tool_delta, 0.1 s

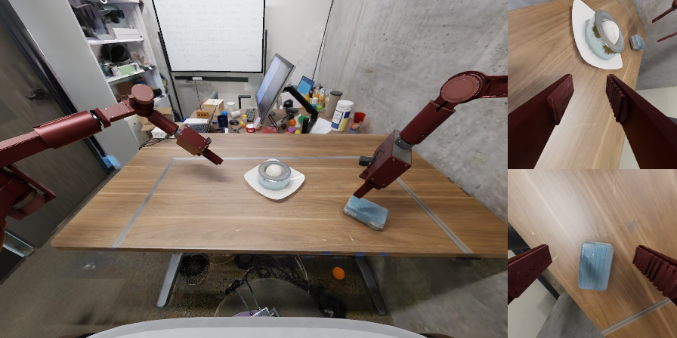R 337 381 389, -19 97 13, 57 0 82, 91. L -143 397 537, 74 66 -8, 45 -58 -68, 36. Base. Camera 513, 0 63 77, 100 1 0

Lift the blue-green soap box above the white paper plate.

R451505496499503507501 L500500500500500500500 B500500500
